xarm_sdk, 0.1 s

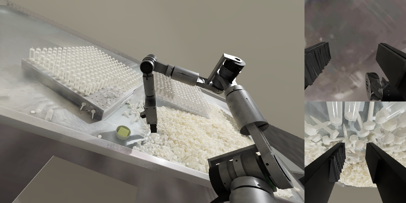R 590 -511 52, -32 -37 -87, 76 -65 0, 33. L 447 445 -427, 31 0 -95, -3 -100 -1, 72. Base. Head -46 41. Camera 322 -22 478, 50 -72 -48, -59 -69 41
right.set_servo_cartesian([589.7, -511.4, 51.6, 179.9, 29.2, 49.5])
right.set_gripper_position(389)
left.set_servo_cartesian([447.5, 444.7, -426.8, -179.4, -18.0, -1.9])
left.set_gripper_position(849)
base.move(0.0, 0.0, 0.0)
head.move(-45.9, 40.9)

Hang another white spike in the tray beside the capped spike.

right.set_servo_cartesian([588.5, -511.1, 49.5, 179.8, 29.2, 49.3])
right.set_gripper_position(291)
head.move(-45.8, 40.9)
